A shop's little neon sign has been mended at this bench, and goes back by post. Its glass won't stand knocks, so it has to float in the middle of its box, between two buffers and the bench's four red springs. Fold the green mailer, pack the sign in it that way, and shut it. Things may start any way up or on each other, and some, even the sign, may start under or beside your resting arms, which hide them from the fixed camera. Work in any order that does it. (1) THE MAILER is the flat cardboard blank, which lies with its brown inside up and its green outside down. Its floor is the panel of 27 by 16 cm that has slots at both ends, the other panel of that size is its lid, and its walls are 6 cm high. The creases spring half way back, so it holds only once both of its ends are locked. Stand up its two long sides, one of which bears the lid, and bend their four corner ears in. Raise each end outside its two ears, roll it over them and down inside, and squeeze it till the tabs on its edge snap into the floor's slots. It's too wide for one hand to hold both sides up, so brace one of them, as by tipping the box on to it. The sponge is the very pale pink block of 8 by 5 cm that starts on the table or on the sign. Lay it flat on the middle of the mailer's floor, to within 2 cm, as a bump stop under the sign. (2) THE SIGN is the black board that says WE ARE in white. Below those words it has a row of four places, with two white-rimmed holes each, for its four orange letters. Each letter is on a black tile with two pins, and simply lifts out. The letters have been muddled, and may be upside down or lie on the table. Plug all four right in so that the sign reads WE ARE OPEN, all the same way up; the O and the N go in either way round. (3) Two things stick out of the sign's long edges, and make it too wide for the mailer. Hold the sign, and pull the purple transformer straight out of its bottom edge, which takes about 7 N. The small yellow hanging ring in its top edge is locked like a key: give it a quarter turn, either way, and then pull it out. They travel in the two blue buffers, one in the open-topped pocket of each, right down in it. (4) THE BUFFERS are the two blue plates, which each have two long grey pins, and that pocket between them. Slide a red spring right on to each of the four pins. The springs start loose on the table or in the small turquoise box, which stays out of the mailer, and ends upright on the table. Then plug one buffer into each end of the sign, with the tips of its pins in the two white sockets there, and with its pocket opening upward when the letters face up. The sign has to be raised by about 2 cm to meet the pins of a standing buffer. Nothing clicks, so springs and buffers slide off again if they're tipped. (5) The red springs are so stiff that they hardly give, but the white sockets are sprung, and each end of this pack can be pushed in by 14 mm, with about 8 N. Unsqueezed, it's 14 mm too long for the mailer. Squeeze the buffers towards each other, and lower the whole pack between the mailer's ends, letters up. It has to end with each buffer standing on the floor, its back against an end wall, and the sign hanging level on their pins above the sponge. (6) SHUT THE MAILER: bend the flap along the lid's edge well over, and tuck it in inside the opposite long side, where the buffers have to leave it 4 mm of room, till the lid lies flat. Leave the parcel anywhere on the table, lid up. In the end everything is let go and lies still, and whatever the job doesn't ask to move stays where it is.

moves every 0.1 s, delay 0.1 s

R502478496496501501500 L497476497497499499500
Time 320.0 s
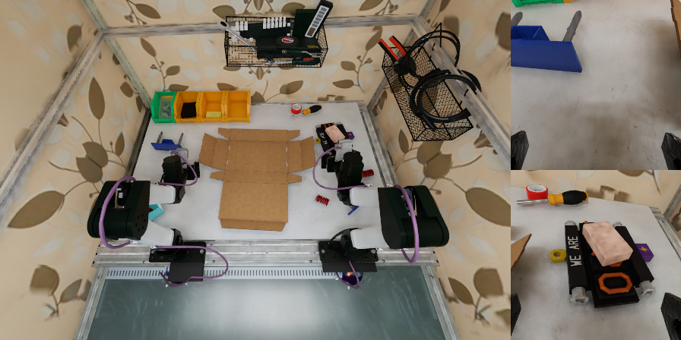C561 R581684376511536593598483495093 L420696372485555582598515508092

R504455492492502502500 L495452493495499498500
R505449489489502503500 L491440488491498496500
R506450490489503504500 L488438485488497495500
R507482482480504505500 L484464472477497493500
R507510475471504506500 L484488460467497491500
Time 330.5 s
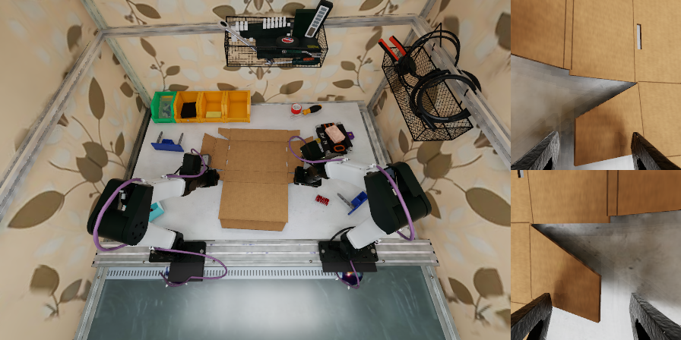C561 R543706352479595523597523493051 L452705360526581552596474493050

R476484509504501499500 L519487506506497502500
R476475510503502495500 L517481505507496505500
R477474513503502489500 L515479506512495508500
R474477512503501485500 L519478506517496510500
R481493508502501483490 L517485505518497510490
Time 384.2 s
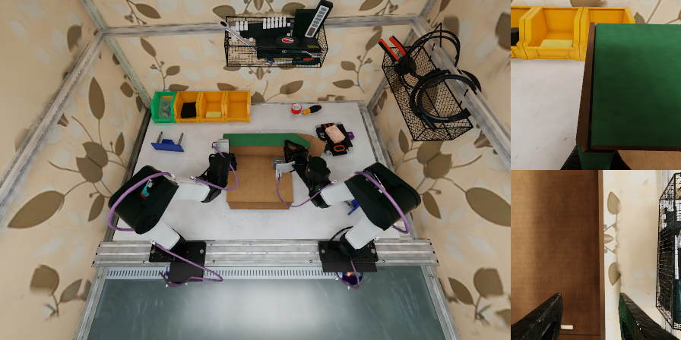C561 R529668376457504590504400506037 L467682379502535594600499499008

R538506502484502511500 L499502499
R531514501481502513500 L499502499
R524520500479501515500
R508527497477501517500
R496531494476500519500
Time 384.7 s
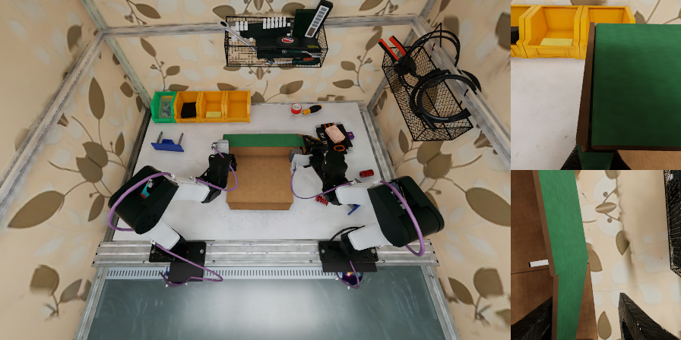C561 R544667378464511593519404519037 L467682379502535594600500498008

R488529493477501521500
R486527495478502522500
R482523496480504522500
R481521498480506522500
R479518499481507523500
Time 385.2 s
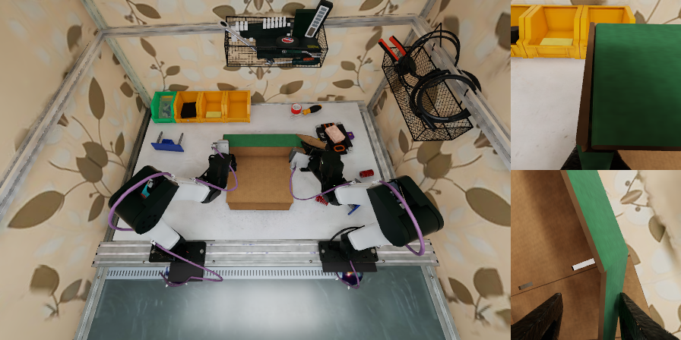C561 R541675376462522590540416538037 L467683379502535594600500498008

R479514501481507523500 L501498501
R484509502483508523500 L501498501
R488506502483507521500 L501498501
R495505487483508520500 L501498501
R499504472483508520500 L501498501
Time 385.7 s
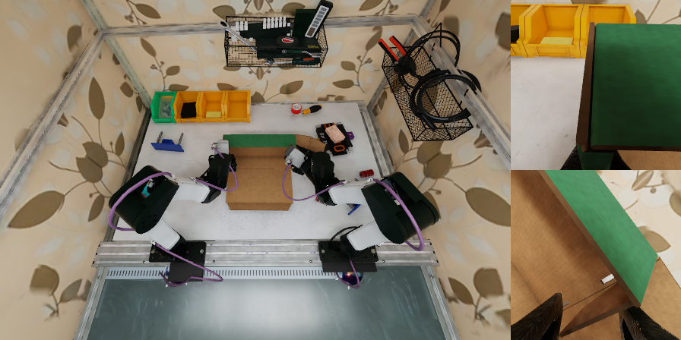C561 R535678375463529588562436546037 L467683379502535594600500498008

R501500470487506517500 L501498501
R517502474487507518500 L501498501
R532509484486508519500 L500498501
R529513490487507514500 L500498501
R533514495488505514500 L500498501
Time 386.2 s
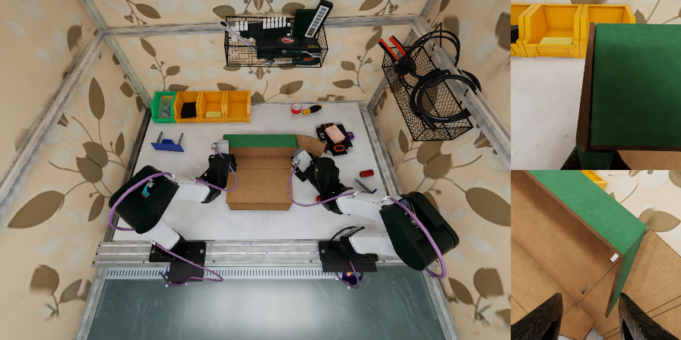C561 R540677367465531588577456546037 L467683379502535594600499498008

R530511499489502515500
R533511499490500516500 L500498501
R539509499490500516500
R534507496491497516500
R530505495492496516500
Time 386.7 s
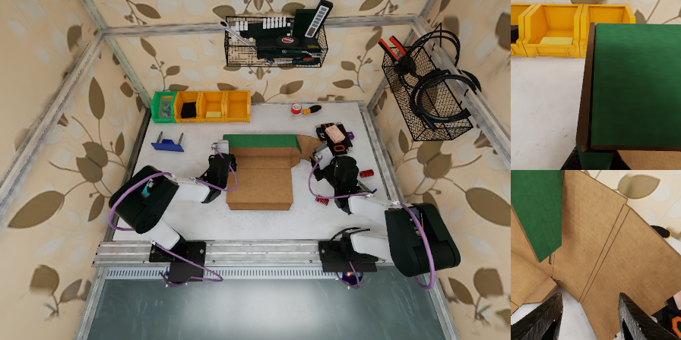C561 R557679369469534589587473541037 L467683379502535594600499498008

R517505493493494513500
R510505493493493512500
R507505493494493511500
R510505495494495510500
R511504497495496509500
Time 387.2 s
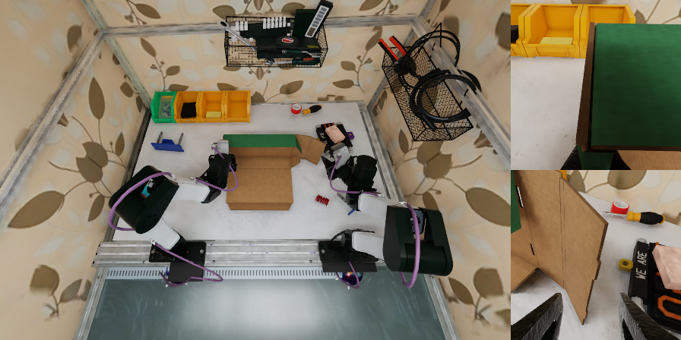C561 R568680368465534588590486541037 L467683379502535594600499498008

R506504498495495508500
R504503499495496507500
R504500501496496507500
R504498502497496506500
R505497503497497506500
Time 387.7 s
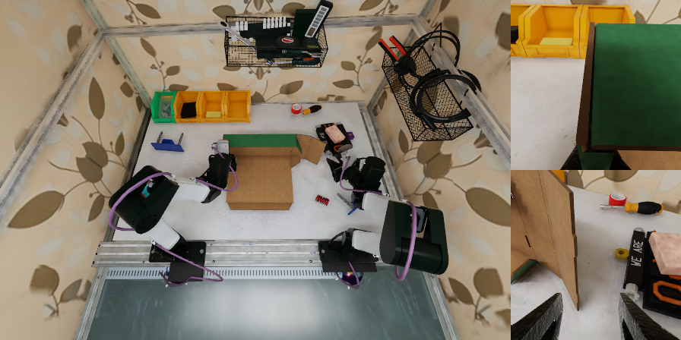C561 R573682367463535586591493541037 L467683379502535594600499498008

R505497503497497506500
R502497503498497505500
R500498503498497504500
R498498502498497503500
R498497503499497503500
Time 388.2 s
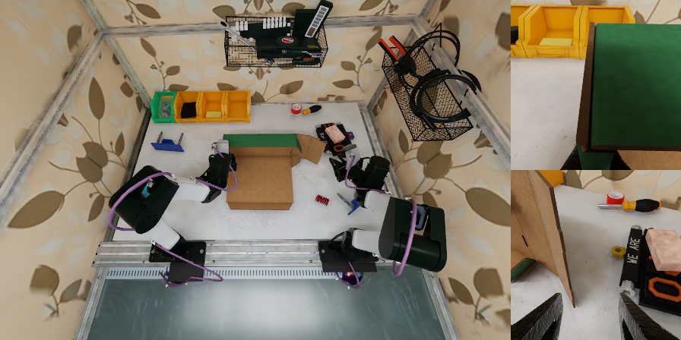C561 R575682367462535586591497542037 L467682379502535594600499498008

R498497503499497503500
R498496503499497503500
R499496503499498503500
R499496504499498502500
R499496504499498502500
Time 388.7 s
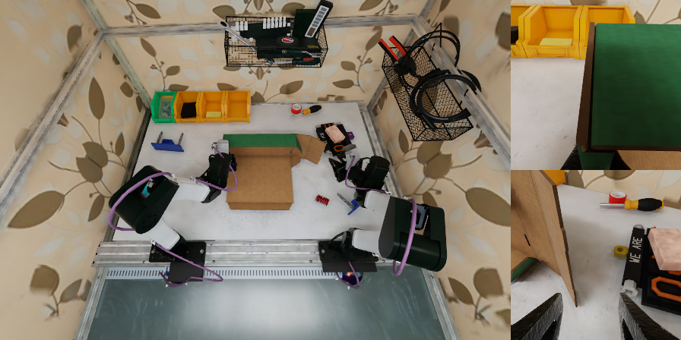C561 R574682367461535585591497542037 L467682379502535594600499498008

R499496504499498502500
R499496503499498502500
R499496503499498502500
R499496503499498502500
R499496503499498502500
R499495504
R499496503
R499498502
hold
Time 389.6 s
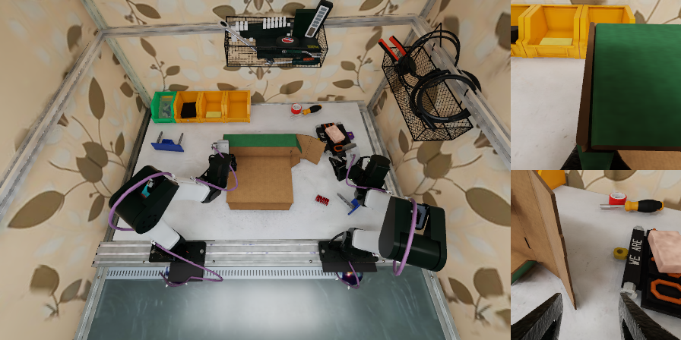C561 R574681367461535585590498543037 L467683379502535594600499498008

R499498501
R496499516500493502512
R494500531500488502512
R491500544500484502508
R491497536502485501500
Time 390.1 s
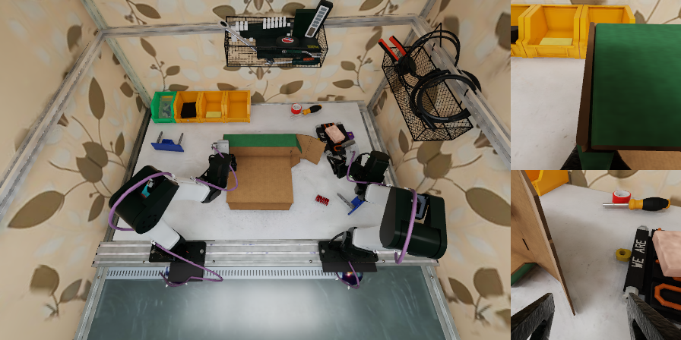C561 R574683372457537582589501546048 L467683379502535594600499498008

R479493529504484500500
R468495523503483500500
R462498522501482501500
R457501518500482501500
R455501512499483501500
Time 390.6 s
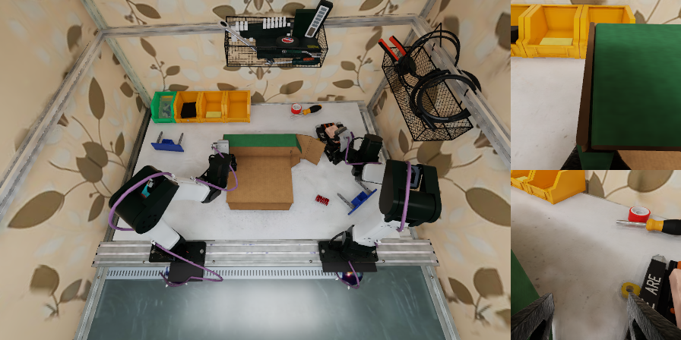C561 R568682385444534575580499560048 L467683379502535594600499498008

R455501507499484501500
R456501494499481501500
R461502482499479501500
R472503467498479500500
R479503457498479500500
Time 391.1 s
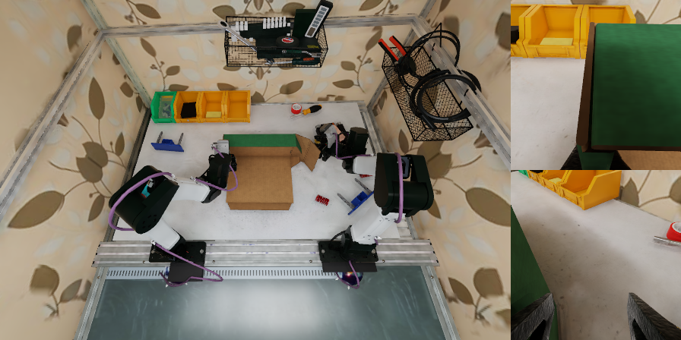C561 R554682386431534564568499573048 L467683379502535594600500498008

R481501452499481501500
R480498448500482502500
R482499457499485502500
R477501468498488503500
R472502475497490503500
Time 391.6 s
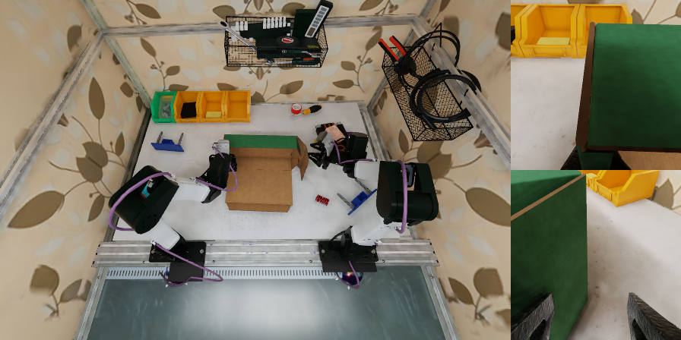C561 R550682376424535554557497582048 L468683379503535594600500497008

R468502477496491504500
R470501481497493503500
R477498487498496503500
R483497492499498502500
R486497495
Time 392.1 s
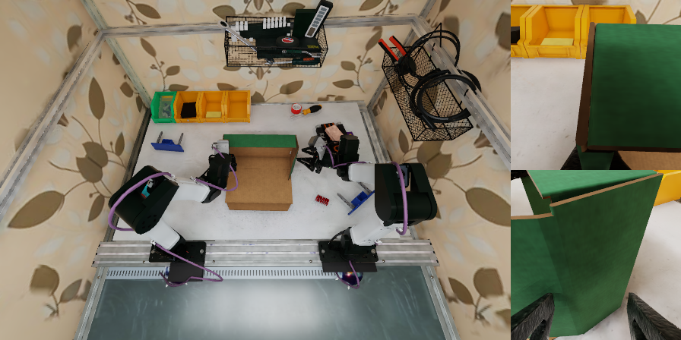C561 R541683371419535547550500587048 L467683379501535594600500499008

R488497496 L502500500
R488497496 L503500500
R488498496 L503501500
R490498496 L503500500
R493498496 L503501500
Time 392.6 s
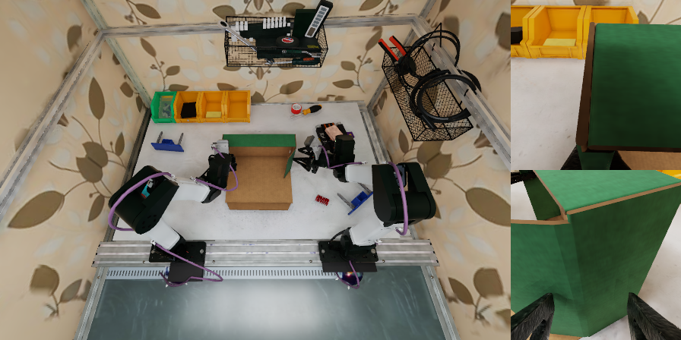C561 R537683371419535547550500587048 L466682379500535594600500500008

R495499496 L503500500
R497499496 L503501500
R497499496 L503501500
R497499496 L503501500
R497499496 L503500500
R497499496 L503501500
R496499496 L503501500
R497499496 L503501500
R497499496 L503501500
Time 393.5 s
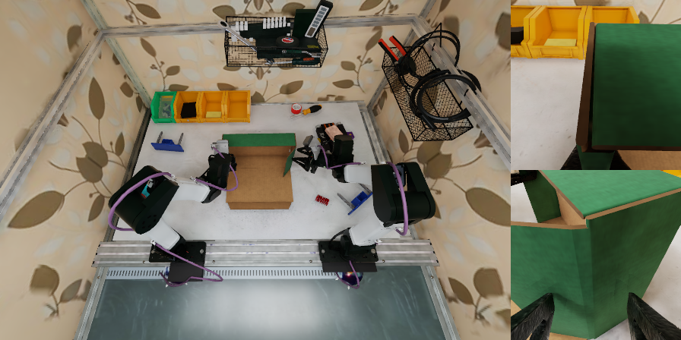C561 R536682371419535547550500587048 L466682379500535594600500500008

R497499496 L503500500
R497499496 L503500500
R498499496 L503500500
R498499496 L503501500
R498499497 L503500500
R498499497 L503500500
R498499497 L503500500
R498499497 L503500500
R498499497 L502500500
R498499497
R499498498
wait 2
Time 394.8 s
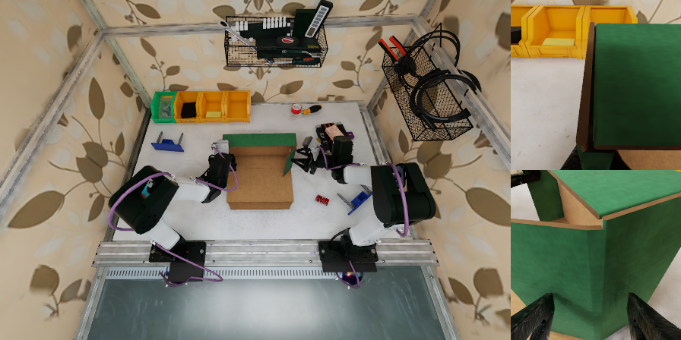C561 R536683370419535546550501587048 L467682379501535594600500499008

hold
hold
R498500502500508501500
R497501504500516501500
R496501506500523501500
R497499511501528502500
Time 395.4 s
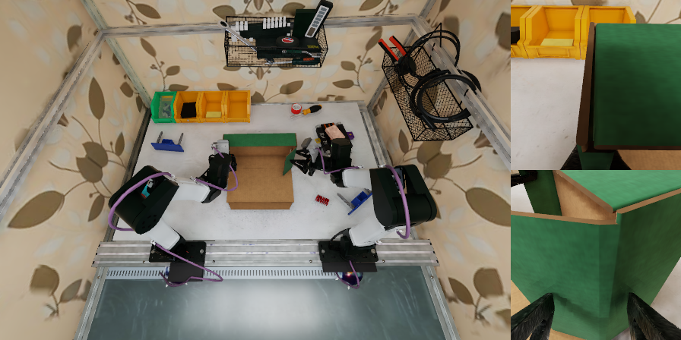C561 R535683369422535551555501583048 L467682379501535594600500499008

R498496514501530502500
R499497515501531503500
R501497516500531503500
R502497516501532503500
R504497516501532502500 L503500500
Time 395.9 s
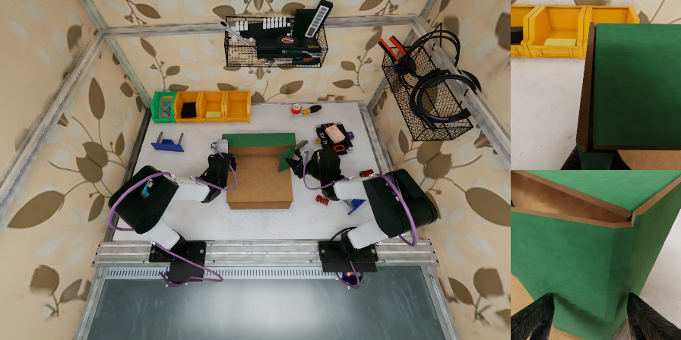C561 R532684371442536573579501562048 L466682379500535594600500500008

R505497515501533502500 L503500500
R506496516501533502500 L503500500
R507496519501533502500 L503500500
R507496523501534501500 L502500500
R508496526501534501500
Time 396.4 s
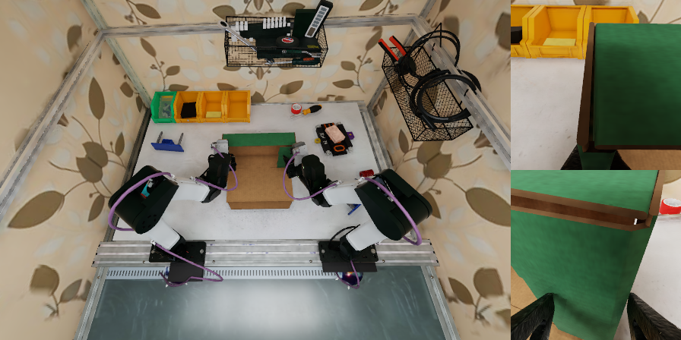C561 R531684373470536588595501532048 L466682379500535594600500500008

R510496527501529501490 L502500500
R512497526501524501490 L503501499
R512498523501518500493 L503502499
R509499519501514499500 L503503499
R510501514500510499500 L501503498
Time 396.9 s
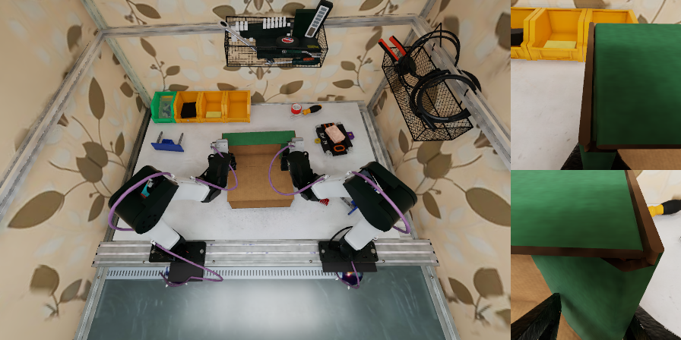C561 R532683379493535593600502507039 L466682380500534594600499500008

R512502511500508498500 L500503498
R514502509500506498500 L500503498
R514502509500505498500 L499503498
R513502508500505498462 L499503498
R512502508500505498462 L499503498
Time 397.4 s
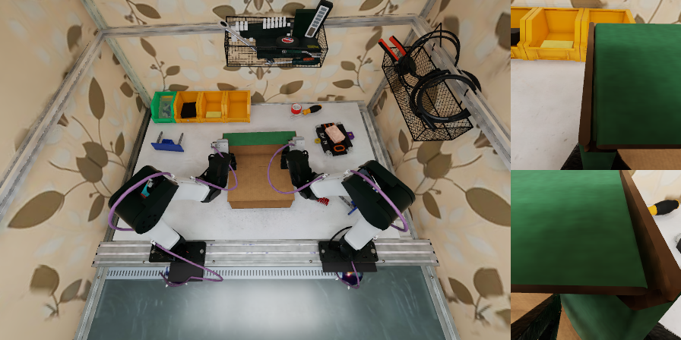C561 R534683381497534594600502503031 L467682380502534594600498499008

R508502507500503498477 L498503498
R503501505500502500493 L499504498
R502501505500502500493 L499504498
R501501505500501500493 L499504498
R502501505 L499504498
R502501505 L499504498
R502501505 L499504498
R501501505 L499504498
R501501505 L499504498
R501501504 L499504498
R501501504 L499504498
R501501505 L499503498
R501501505 L499503498
R501501505 L499503498
R501501505 L499503499
R501501505 L499503499
R500501504 L499503498
R500498506493500500493 L499500504492500500492
R500496508485500499493 L499497509485500499492
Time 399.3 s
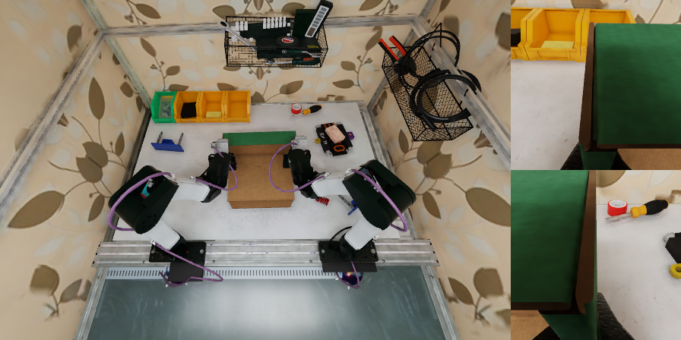C561 R536683381499535594600501500008 L467682380501534594600499499008

R500493507478500499493 L500494507478500499492
R500488503475499499493 L500490504475501499492
R499494489473499499493 L500496490473501499492
R500502478470499499493 L499504479470501499492
R500508466468499499493 L500510467468502499492
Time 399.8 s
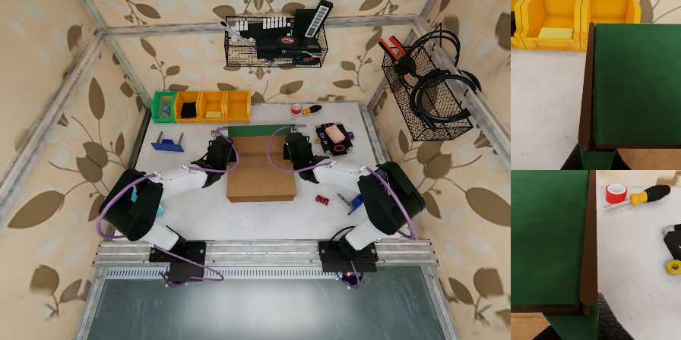C561 R537679384501554584600500499008 L467677382500553585600499500008

R500509460468499500493 L501510461468502499492
R500508452469499500493 L501508454469502499492
R500507447470500500493 L501507449469502499492
R500508442470500500493 L500509443470502499492
R500508441471500500493 L500509441470501499492
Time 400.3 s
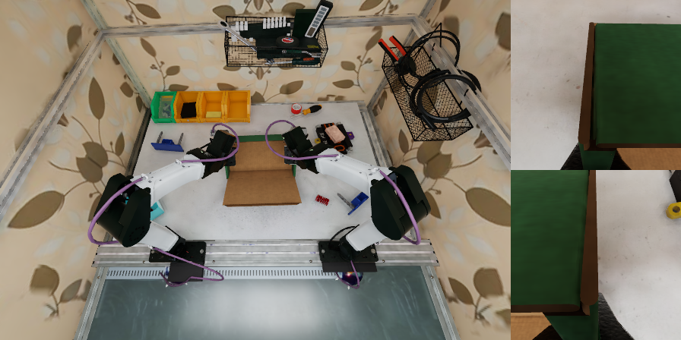C561 R537682371502579561600499499008 L468680370501578563600498501008

R500505454478500501493 L500506454477501499492
R500506454478500501493 L500505454478501499492
R500505454478500501493 L500505454478501499492
R499502461482500501493 L500503460482501499492
R499504458481500501493 L500504458480501499492
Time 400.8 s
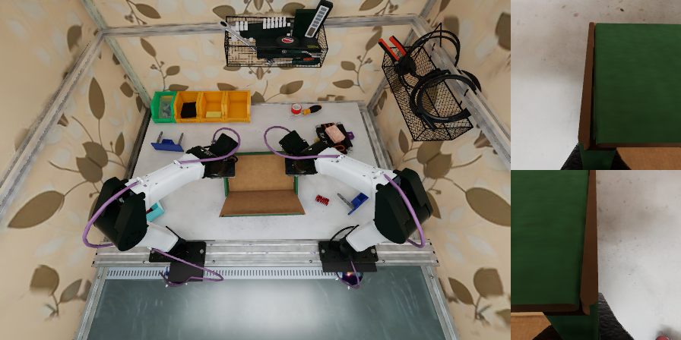C561 R537686355502593537600498500008 L468684354502592539600498501008

R499506455479501501493 L500505456479501499492
R499504462482501501493 L500504463482501499492
R499507460480501501493 L499507460479501499492
R499511458478501501493 L499510458477501500492
R500516457474501501493 L499515457473500500492
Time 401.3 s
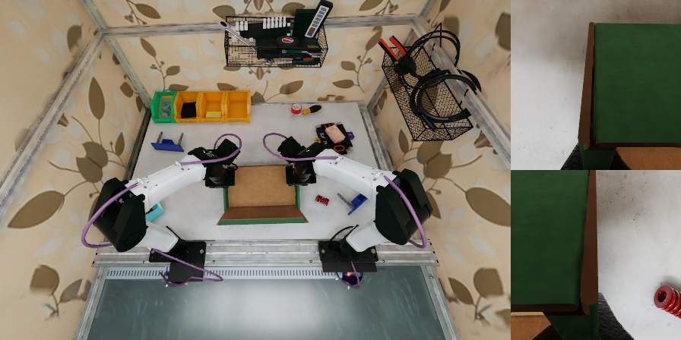C561 R537689342502598518600498500008 L468687341502598520600497501008

R501520458472502501493 L499519458472500499492
R500519467476502500493 L499518466476500500492
R499519472477502501493 L499517472477500500492
R498518477478501502493 L498516477478500500492
R498518479479501502493 L498516480478500499492
